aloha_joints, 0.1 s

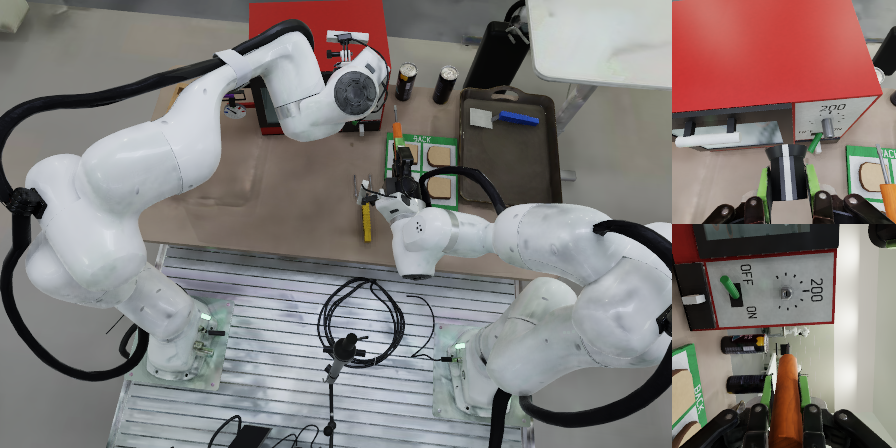R joints 61 -16 -11 -161 -134 114 67, 437 -115 185, 99 16 -1, 2 -4 100, 24. L joints -30 -8 -18 -115 37 125 -74, 483 35 305, 61 10 -78, 18 -98 1, 31. Camera -209 -9 1170, 39 3 -92, 11 -99 2
[-0.524, -0.132, -0.306, -2.003, 0.650, 2.175, -1.293, 0.36, 1.066, -0.278, -0.196, -2.811, -2.346, 1.995, 1.162, 0.28]

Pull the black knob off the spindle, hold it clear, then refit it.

[-0.524, -0.132, -0.306, -2.003, 0.650, 2.175, -1.293, 0.01, 1.086, -0.342, -0.266, -2.866, -2.401, 1.996, 1.155, 0.00]
